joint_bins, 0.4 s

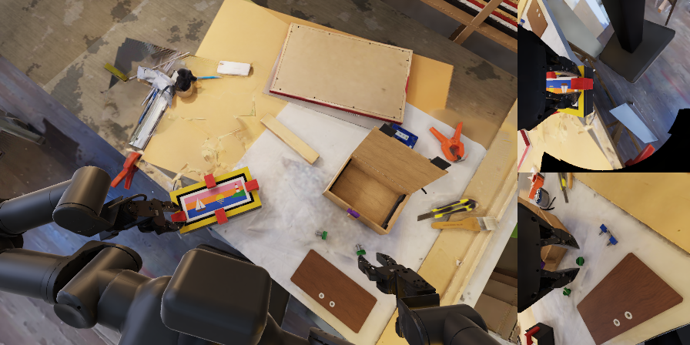R joints 2 -141 45 -141 81 1 -2, 275 -367 55, 34 18 -92, -47 88 0, 49. L joints 39 74 49 -158 -60 -80 -33, 182 235 75, 22 -25 -94, 76 65 1, 42. Camera 158 -38 957, 27 9 -96, 36 -93 1

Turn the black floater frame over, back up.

128 128 128 128 128 128 128 114 128 131 136 130 143 127 121 103
